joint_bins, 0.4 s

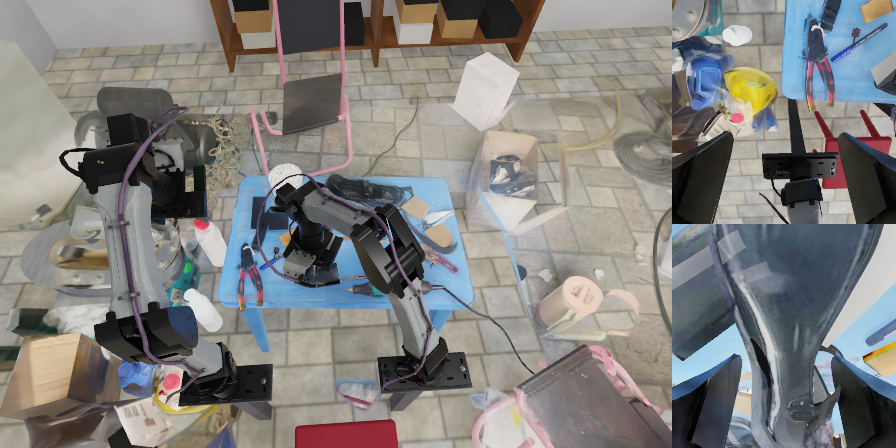R joints 39 119 93 -68 -4 -117, 316 0 45, -10 0 -99, 40 92 -4, 72. L joints 11 86 109 -88 6 10, 275 273 294, 43 -3 -90, -2 -100 3, 87. Camera -181 -24 940, 54 -2 -84, -6 -100 -1

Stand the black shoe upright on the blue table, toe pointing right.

128 128 129 128 128 128 212 128 128 128 128 128 128 255
